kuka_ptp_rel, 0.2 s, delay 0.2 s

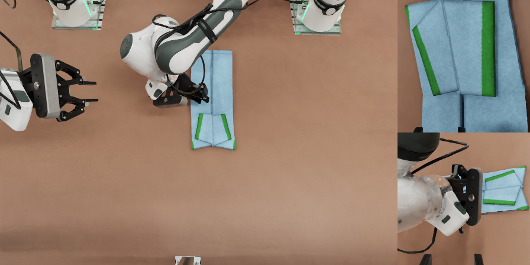R joints 4 20 9 -82 36 86 -80, 554 -244 390, -36 58 -73, 92 10 -37, 39. L joints -56 59 -3 -54 24 82 -52, 432 34 96, 8 60 -80, -18 -78 -60, 33. Camera 873 28 1040, -32 -1 -95, -2 100 0

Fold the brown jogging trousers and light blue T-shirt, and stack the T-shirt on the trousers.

R: GRIP(38.3)
L: PTP_REL {A1 4.01, A2 -4.23, A3 -1.88, A4 -5.73, A5 -1.17, A6 5.43, A7 7.36}
L: GRIP(32.4)
